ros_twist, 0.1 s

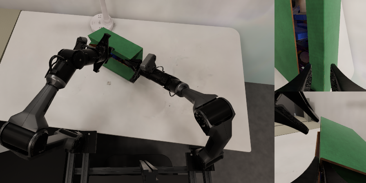R 364 88 199, 42 91 -4, 90 -42 -11, 2. L 378 168 241, 64 -29 -71, 64 -31 70, 23. Camera -23 2 878, 34 4 -94, 12 -99 0

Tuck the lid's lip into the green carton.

right_twist: {linear: {x: 0.000, y: -0.006, z: 0.000}, angular: {x: 0.00, y: 0.00, z: 0.00}}
right_gripper: {position: 0.000}
left_twist: {linear: {x: 0.000, y: 0.000, z: 0.000}, angular: {x: 0.00, y: 0.00, z: 0.00}}
left_gripper: {position: 0.024}
